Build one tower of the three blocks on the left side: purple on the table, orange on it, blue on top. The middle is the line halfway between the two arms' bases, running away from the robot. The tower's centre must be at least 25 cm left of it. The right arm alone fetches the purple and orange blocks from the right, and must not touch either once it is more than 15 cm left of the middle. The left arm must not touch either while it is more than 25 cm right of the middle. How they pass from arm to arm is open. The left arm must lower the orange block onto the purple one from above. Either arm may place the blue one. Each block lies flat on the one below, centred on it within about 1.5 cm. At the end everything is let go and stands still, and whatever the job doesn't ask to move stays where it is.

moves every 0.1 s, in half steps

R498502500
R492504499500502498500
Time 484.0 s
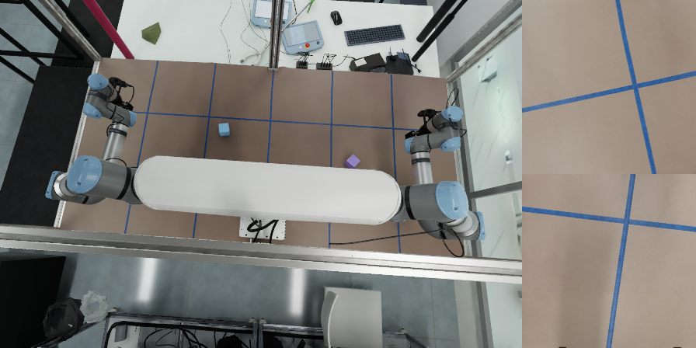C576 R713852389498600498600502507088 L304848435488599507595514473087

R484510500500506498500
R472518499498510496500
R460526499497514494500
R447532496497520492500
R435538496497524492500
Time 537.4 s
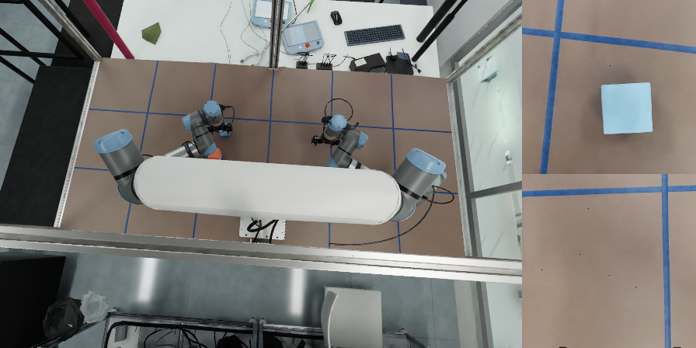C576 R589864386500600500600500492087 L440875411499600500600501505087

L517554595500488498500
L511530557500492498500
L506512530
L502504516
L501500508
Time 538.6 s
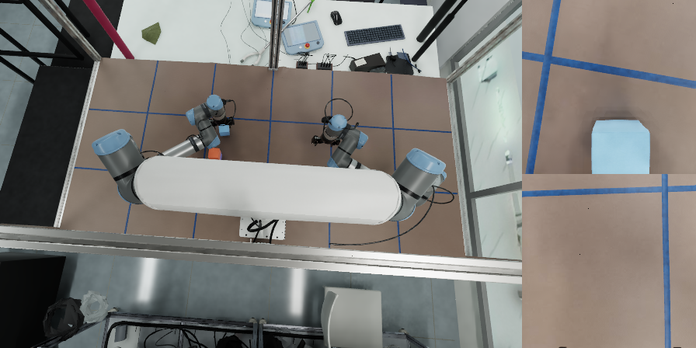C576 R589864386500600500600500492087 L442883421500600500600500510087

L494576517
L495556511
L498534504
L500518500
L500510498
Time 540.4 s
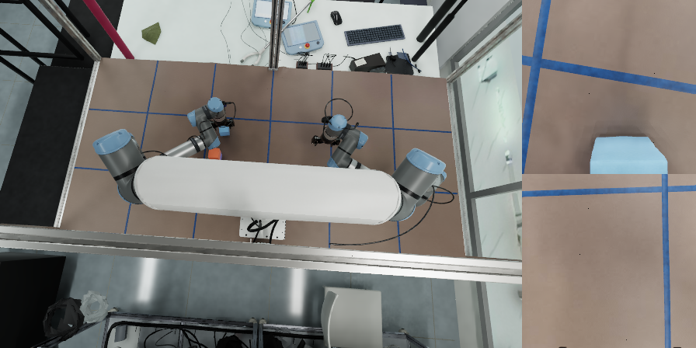C576 R589864386500600500600500492087 L441892423500600500600500510087

L502524498500498500460
L502518498500498500460
L502512498
L504508498500500500460
L504506498500500500460
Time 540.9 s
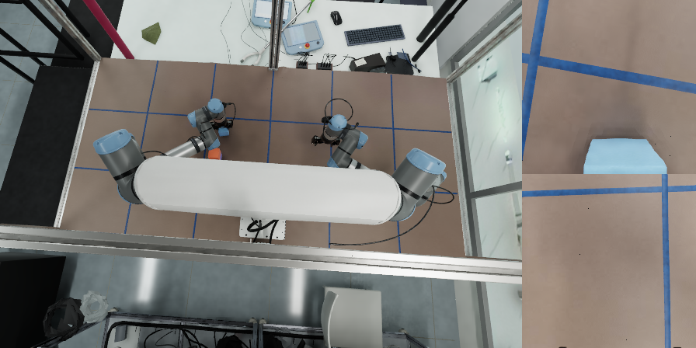C576 R589864386500600500600500492087 L441894423500600500599500510054

L502490498500500500460
L502474500500500500460
L498438486500500500460
L497406472
L489378459
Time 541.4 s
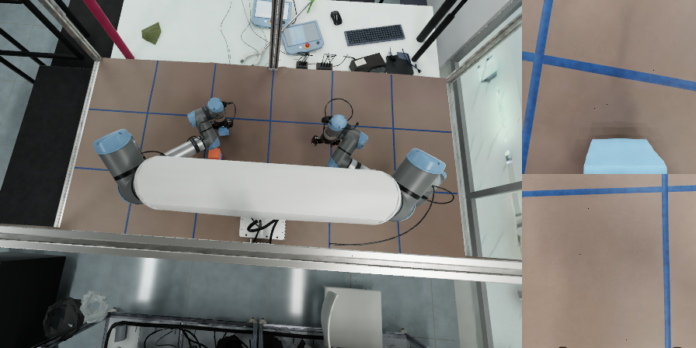C576 R589864386500600500600500492087 L441891422500600500599500510054

L486362447
L485352439
L482348436
L482346432
L482346432
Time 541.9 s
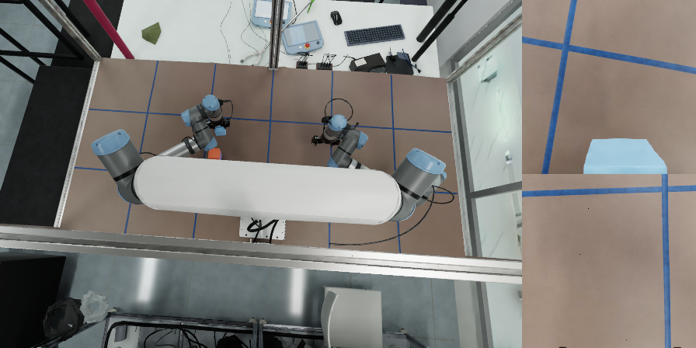C576 R589864386500600500600500492087 L439868413500600500599500510054

L486382447
L490418463
L493452479
L495474489
L498488496
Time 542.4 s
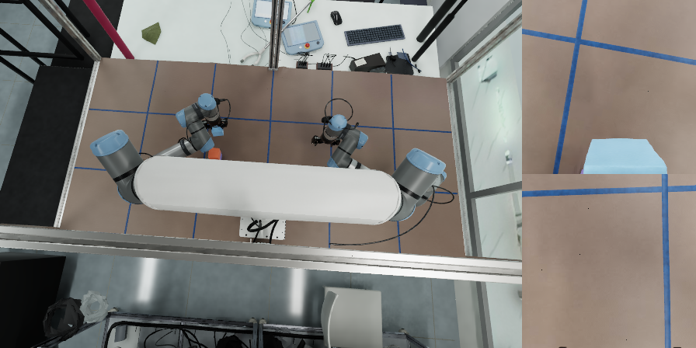C576 R589864386500600500600500492087 L438855407500600500599500510054

hold
L500506504
L500510504
L500510504
L500510504
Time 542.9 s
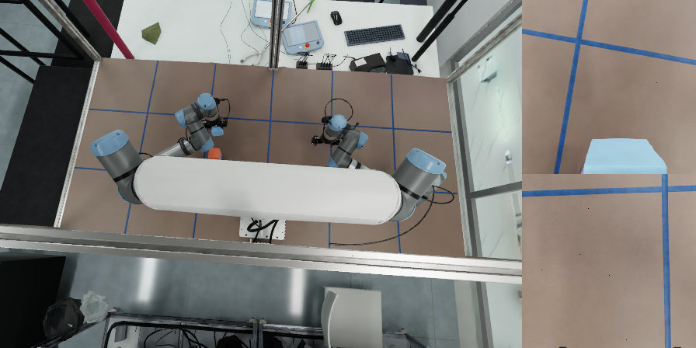C576 R589864386500600500600500492087 L437854407501600500599499510054

L500506502
L502504500
hold
hold
hold
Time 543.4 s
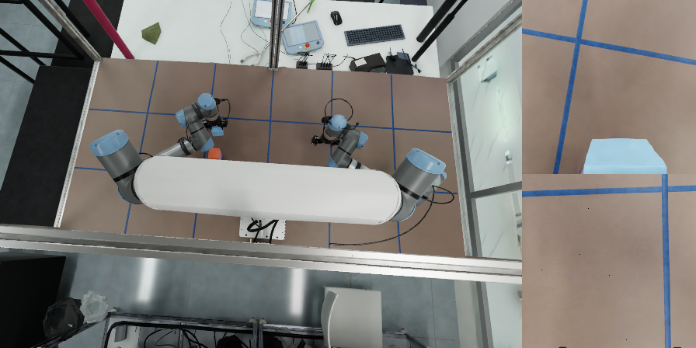C576 R589864386500600500600500492087 L438855407500600500599500510054

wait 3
L491506461500508502490
L473518376500522502490
L452518296500536502490
L448510279500538500490
L457502322500530500490
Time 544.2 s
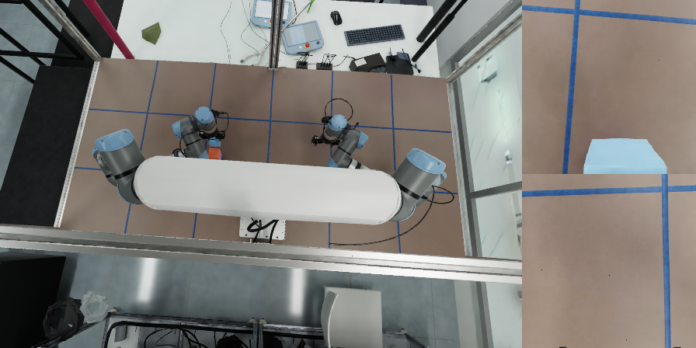C576 R589864386500600500600500492087 L434857388499600500600501499054

L470496383500520498490
L483494438500512498490
L490496469
L496498486
L497500494
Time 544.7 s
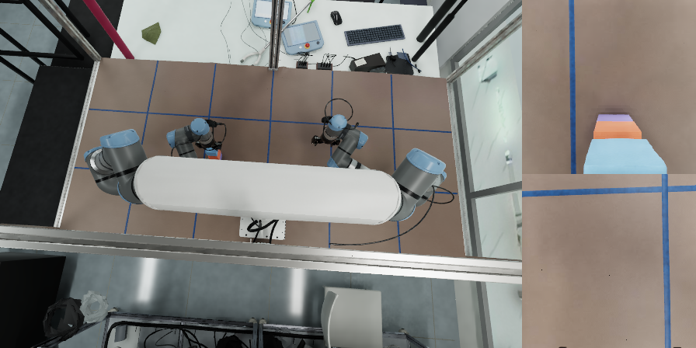C576 R589864386500600500600500492087 L431857377500600500600500492054

hold
hold
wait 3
L500514502
L500526502
L500528502
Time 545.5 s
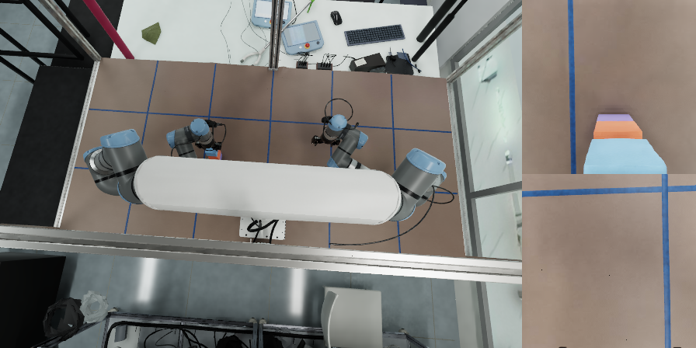C576 R589864386500600500600500492087 L431858377501600500600499492054

L500534500
L500536500
L500530500
L500524498
L500518498500498502533
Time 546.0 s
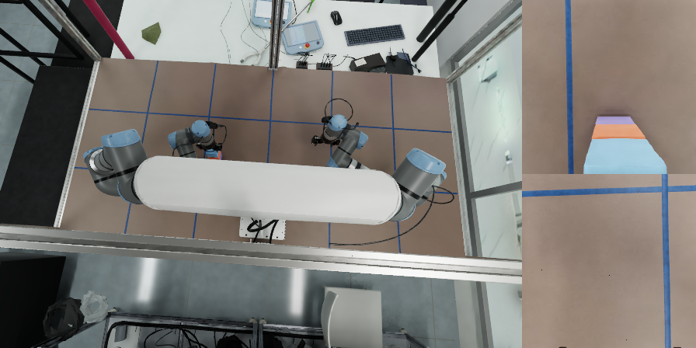C576 R589864386500600500600500492087 L431862377501600500600499492054

L500512498500498502533
L500508498500500502533
L500504500500500500533
L500488500500500500530
L500472500500500500514
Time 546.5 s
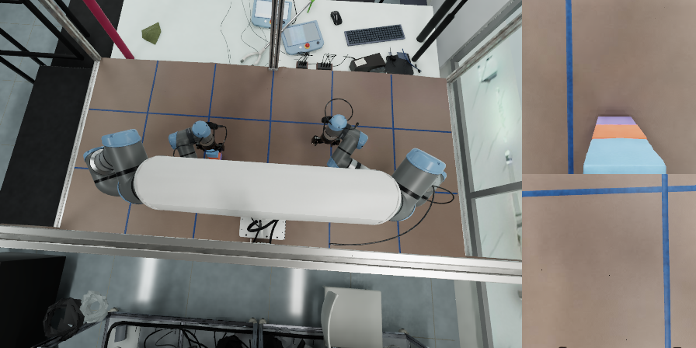C576 R589864386500600500600500492087 L431863377500600500600500492088

L500436500
L500402500
L500376500
L500358500
L500350498
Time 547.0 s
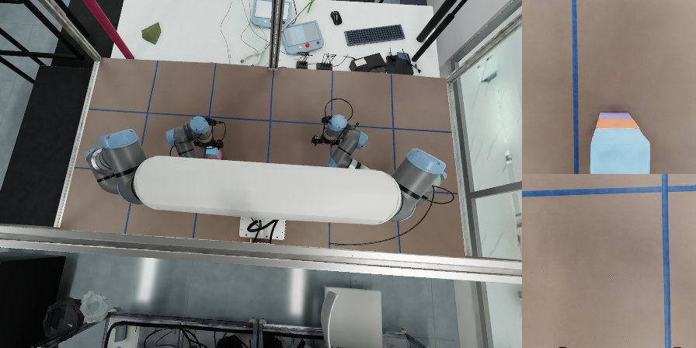C576 R589864386500600500600500492087 L431850377500600500600500492087

L500344498
L500380498
L500416498
L500452498
L500474498
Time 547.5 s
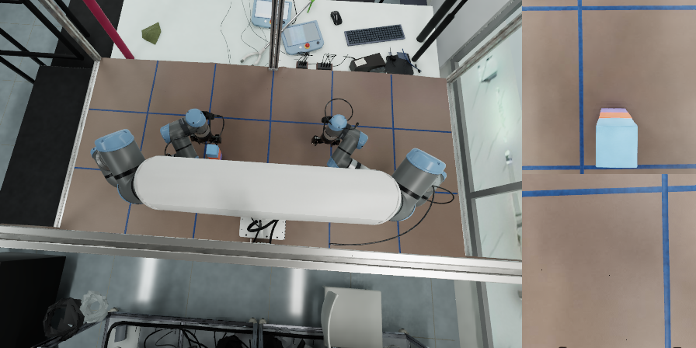C576 R589864386500600500600500492087 L431834377500600500600500492087

L500486498
L500492498
hold
hold
hold
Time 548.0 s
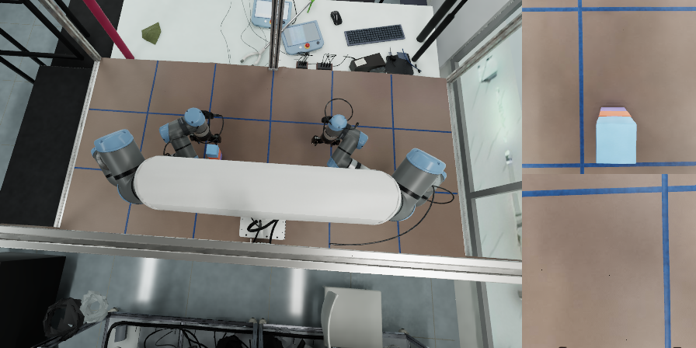C576 R589864386500600500600500492087 L431832377500600500600500492087

L500504500
L500504502
L500504500
L500504500
hold
hold
